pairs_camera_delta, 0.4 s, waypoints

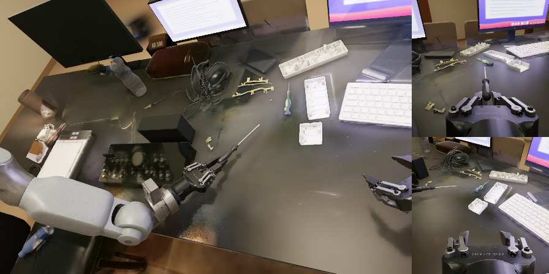R 331 58 508, -1 -20 98, 84 -54 -10, 61. L 49 67 787, 78 -51 37, 61 49 -62, 19. Camera 710, -41 -50 -76

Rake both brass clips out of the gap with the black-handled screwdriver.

R: position x=+0 y=-1 z=+0 rotation rx=-0.5 ry=-0.2 rz=+0.5 grip=+1 | L: position x=+13 y=+15 z=+20 rotation rx=+0.1 ry=+1.1 rz=-4.1 grip=-19
